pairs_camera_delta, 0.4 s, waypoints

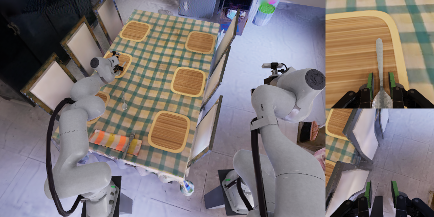R 464 -75 907, -1 4 100, 100 -5 1, 39. L -344 -327 1496, 25 -12 96, 93 30 -20, 30. Camera 1134, -1 -51 -86

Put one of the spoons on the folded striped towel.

R: position x=+0 y=+0 z=+0 grip=+1 | L: position x=+2 y=-1 z=+5 rotation rx=-0.1 ry=-1.5 rz=-0.8 grip=-1
